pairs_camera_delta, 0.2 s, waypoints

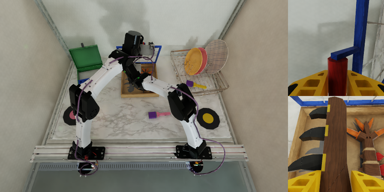R -54 -129 926, -8 -30 95, 100 -2 7, 34. L -26 -296 778, 22 -60 77, 0 79 61, 18. Camera 854, 2 -51 -86

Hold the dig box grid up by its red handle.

R: position x=-30 y=+17 z=+37 rotation rx=-2.8 ry=+3.8 rz=-0.1 grip=-34 | L: position x=-1 y=-14 z=-5 rotation rx=+2.5 ry=+1.5 rz=-1.4 grip=-6
